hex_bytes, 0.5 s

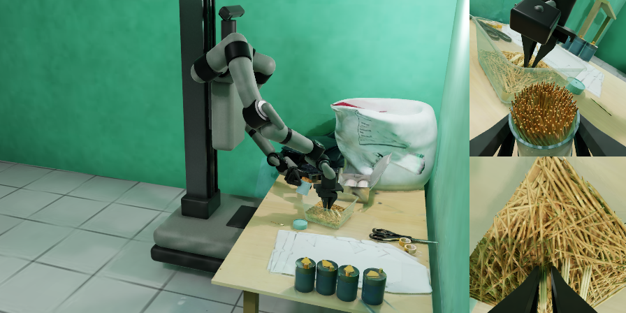R 354 808 1636, 0 100 0, 100 0 8, 11. L 289 780 1789, 25 5 -97, -88 -40 -24, 48. Base. Camera 848, 0 34 94, 100 0 0

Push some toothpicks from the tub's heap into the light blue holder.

7F38127E57F98077FEFFF8008008008008008008AA800800800
